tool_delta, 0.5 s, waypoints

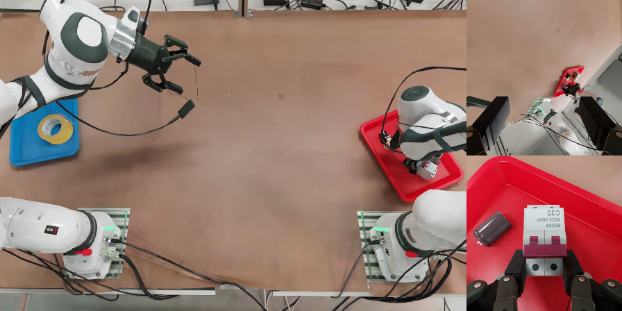R 661 1001 288, 45 82 -35, -61 0 -79, 38. L -137 695 470, 70 71 -1, 59 -58 56, 83. Camera 1033, -2 95 31, 100 2 0

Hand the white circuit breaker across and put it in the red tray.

R504500498501500500521 L500500500500500500500
